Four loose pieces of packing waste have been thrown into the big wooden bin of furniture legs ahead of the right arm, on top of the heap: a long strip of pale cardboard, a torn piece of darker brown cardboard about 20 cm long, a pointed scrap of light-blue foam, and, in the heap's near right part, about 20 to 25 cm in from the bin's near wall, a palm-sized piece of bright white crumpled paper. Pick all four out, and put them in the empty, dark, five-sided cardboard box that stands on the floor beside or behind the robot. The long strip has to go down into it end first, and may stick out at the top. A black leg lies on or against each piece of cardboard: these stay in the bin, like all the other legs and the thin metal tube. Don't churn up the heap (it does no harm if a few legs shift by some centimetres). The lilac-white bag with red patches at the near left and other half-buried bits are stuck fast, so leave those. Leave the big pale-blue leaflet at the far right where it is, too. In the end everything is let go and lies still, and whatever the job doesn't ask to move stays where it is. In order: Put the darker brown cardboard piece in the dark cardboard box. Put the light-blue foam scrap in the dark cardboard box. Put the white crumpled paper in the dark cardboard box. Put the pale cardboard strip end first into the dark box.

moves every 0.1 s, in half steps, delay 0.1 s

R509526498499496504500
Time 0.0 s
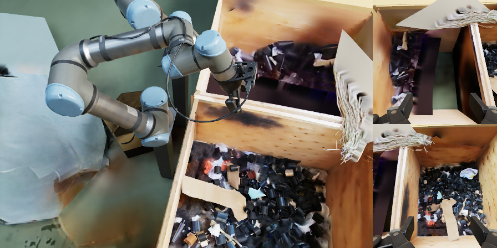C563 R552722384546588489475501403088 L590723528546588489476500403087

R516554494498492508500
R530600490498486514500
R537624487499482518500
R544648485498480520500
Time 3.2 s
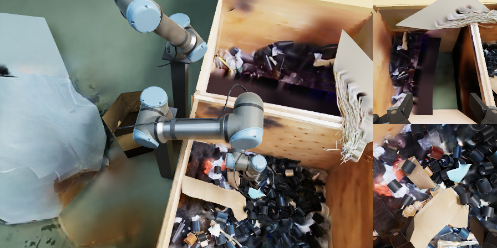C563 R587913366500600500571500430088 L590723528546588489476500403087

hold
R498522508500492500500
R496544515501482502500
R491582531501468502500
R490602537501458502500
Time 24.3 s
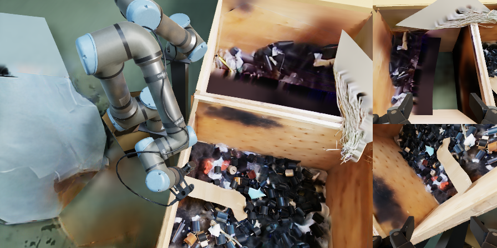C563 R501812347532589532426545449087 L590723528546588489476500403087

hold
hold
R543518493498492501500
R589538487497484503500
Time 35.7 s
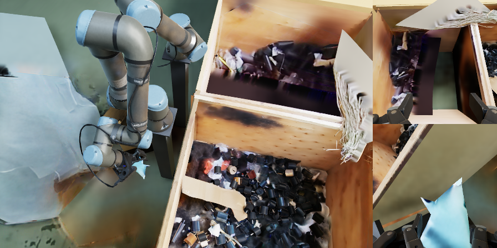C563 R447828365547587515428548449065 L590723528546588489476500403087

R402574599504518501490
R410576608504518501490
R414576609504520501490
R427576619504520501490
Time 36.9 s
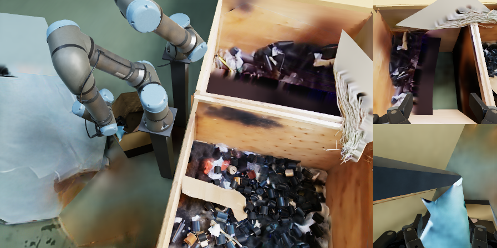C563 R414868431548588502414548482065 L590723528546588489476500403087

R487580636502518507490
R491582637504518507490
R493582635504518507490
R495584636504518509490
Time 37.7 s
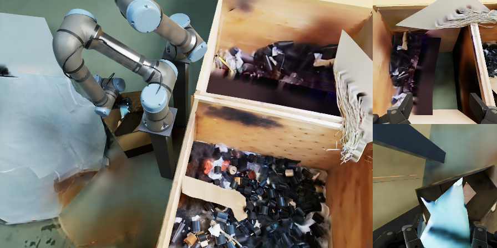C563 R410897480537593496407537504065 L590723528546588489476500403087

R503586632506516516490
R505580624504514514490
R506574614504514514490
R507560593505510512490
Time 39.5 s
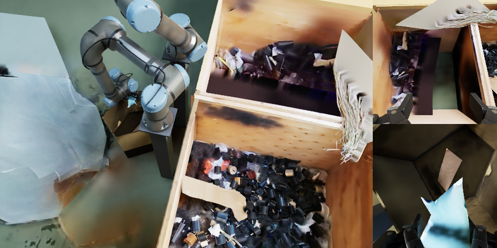C563 R411941518522597497405522522065 L590723528546588489476500403087

R505664491
R505662491
R506660493
R504660493502500499490
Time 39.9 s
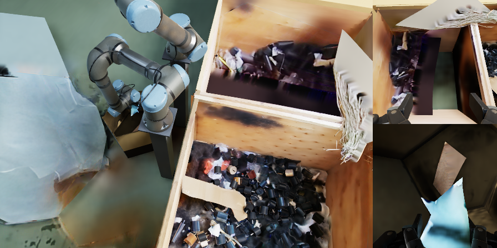C563 R412967517524597496405524521065 L590723528546588489476500403087

R505650497
R505638497
R505616505499500502490
R504602507
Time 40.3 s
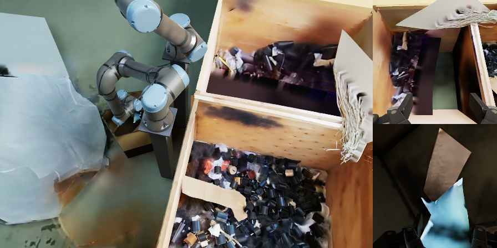C563 R412997516524597498405524521065 L590723528546588489476500403087

R504578509499502504490
R502564507
R502542507
R500532506
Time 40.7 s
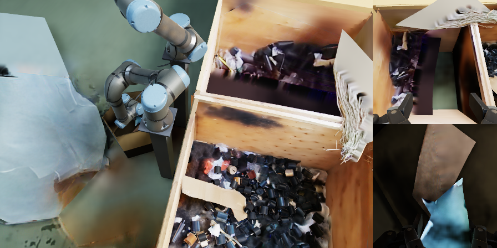C563 R413999518522597497405522522065 L590723528546588489476500403087

R501514502498500499523
R502506501498500499523
R502500499498500499523
R499500502500500500515
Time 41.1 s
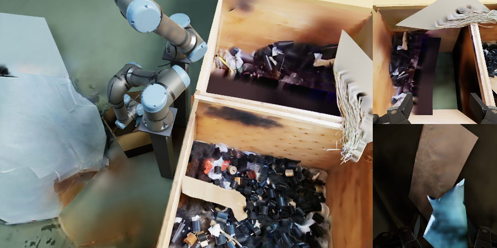C563 R413999518522597496405523522078 L590723528546588489476500403087

R497476495498494499500
R496452491498488499500
R500408471493478494500
R500384456492472492500
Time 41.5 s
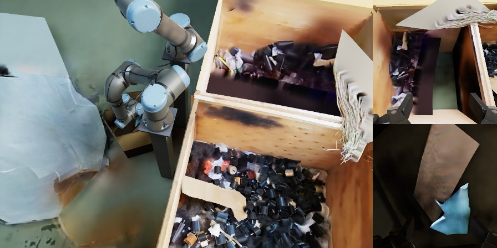C563 R413999517523597496404524517088 L590723528546588489476500403087

R500360440489468489500
R497358435486470490500
R495356430486472490500
R494358426486472490500
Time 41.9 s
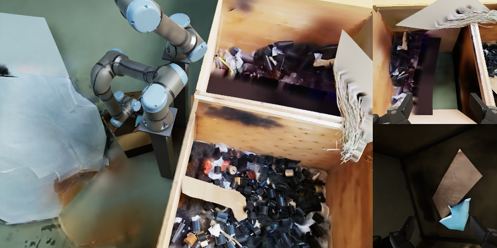C563 R413985506531595494405530497088 L590723528546588489476500403087

R494362426489472489500
R494366426487472488500
R494384432488476490500
R496398439490480493500
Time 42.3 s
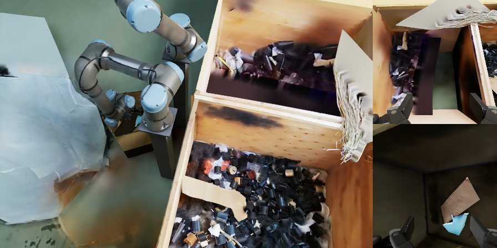C563 R412960493538592492409536478088 L590723528546588489476500403087

R498426456495486495500
R496444468495488495500
R498474485499494498500
R500488494
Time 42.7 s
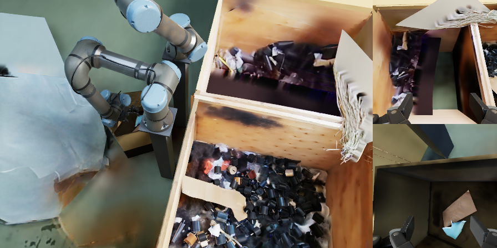C563 R412947485542590493413538468088 L590723528546588489476500403087

hold
hold
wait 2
R500476485496494499500
R498452470495490496500
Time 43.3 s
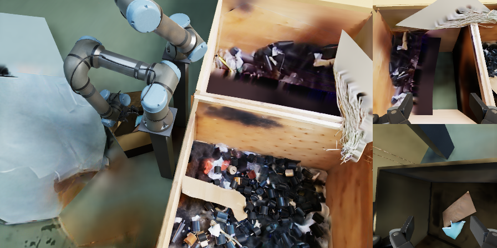C563 R412946485542590493413538468088 L590723528546588489476500403087

R498414441491482493500
R498394425490478491500
R501376409488472490500
R502374405488470492500
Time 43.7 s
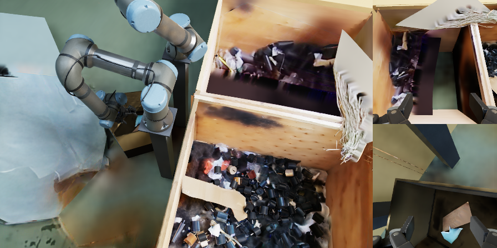C563 R412931474547588493419540456088 L590723528546588489476500403087

R505374402488468492500
R505376400488468492500
R508378398488468492500
R508378396487468494500
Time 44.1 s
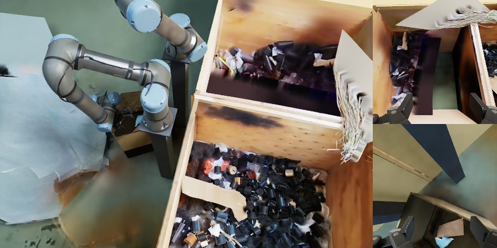C563 R413911459552585496430540440088 L590723528546588489476500403087

R513380396487468494500
R513380396487466494500
R516384392487466496500
R516384390486464498500
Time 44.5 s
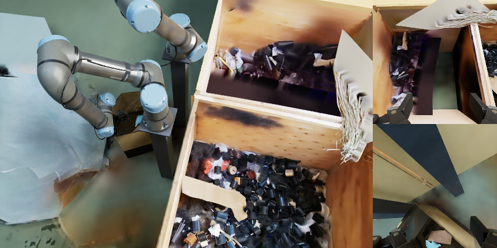C563 R415886437556583501448536423088 L590723528546588489476500403087

R523390386485464500500
R526392385485464500500
R531398382485462500500
R531400380485462500500
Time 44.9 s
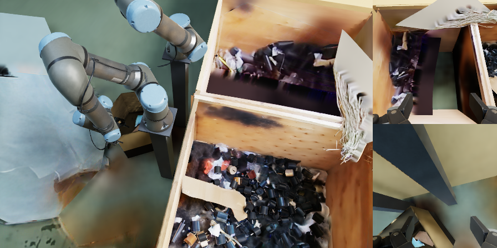C563 R419866417556583507468529410088 L590723528546588489476500403087

R540406378485460502500
R545410376485462502500
R555416376485460502500
R561418378487462503500
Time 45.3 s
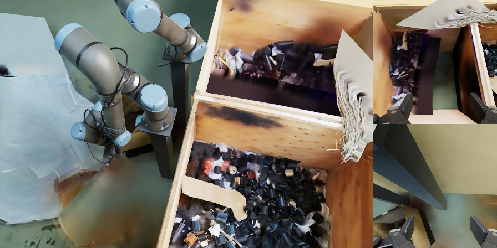C563 R427849395552584512491520402088 L590723528546588489476500403087

R574420384487462503500
R582422386487464501500
R592426393488464499500
R597428396490466499500
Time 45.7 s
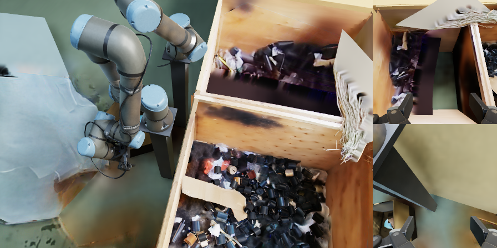C563 R438837376548586517511513402088 L590723528546588489476500403087

R607430401489466501500
R610434402491466502500
R616440406491466502500
R619446409493468502500
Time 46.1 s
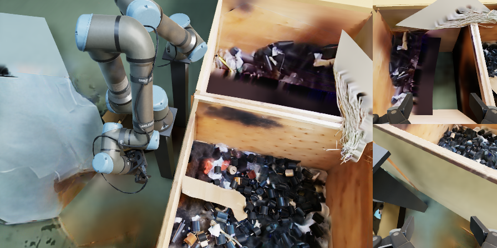C563 R459823356543587523535507407088 L590723528546588489476500403087

R627460411493468502500
R630472412493466502500
R633490417495466505500
R633498417494466507500
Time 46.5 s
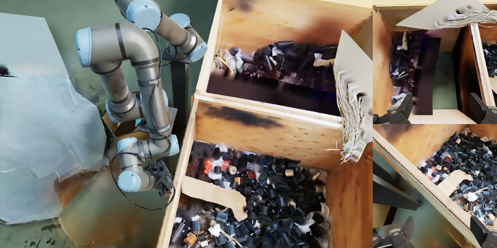C563 R479816342538589527551504414088 L590723528546588489476500403087

R630518420493468509500
R628530421492466508500
R609560431491468510500
R593578435491466510500
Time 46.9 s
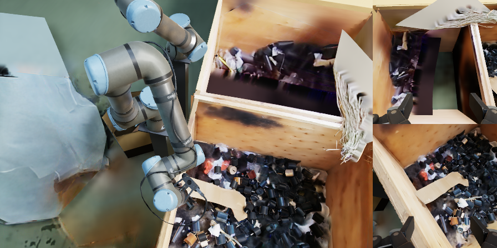C563 R505819326526592530570503429088 L590723528546588489476500403087

R570612441491466510500
R562628442490466507500
R546644446490466507500
R539646449488468507500
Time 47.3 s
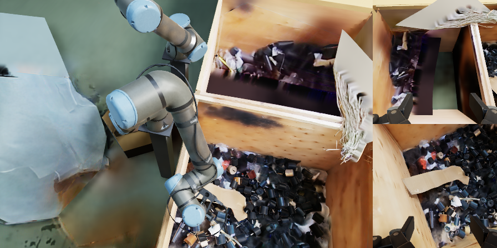C563 R517836316516595529582504443088 L590723528546588489476500403087

R532650453488468507500
R529652456488468505500
R524654459489468503500
R521654460487468503500
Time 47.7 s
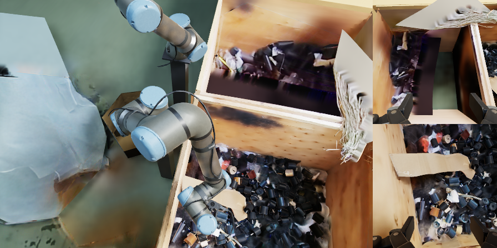C563 R524866306505597523593504463088 L590723528546588489476500403087

R515654463485470502500
R513654462484470500500
R503646466484472498500
R500636471485474496500
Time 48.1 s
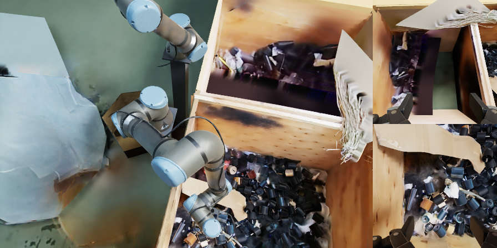C563 R527891300501599515598502479088 L590723528546588489476500403087

R492612477487480494500
R490598483490482493500
R487570488492488492500
R488554492493490494500
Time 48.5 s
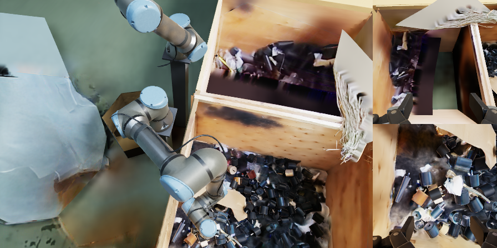C563 R526914295504600506600497494088 L590723528546588489476500403087

R491526495497496497500
R497512497
hold
hold
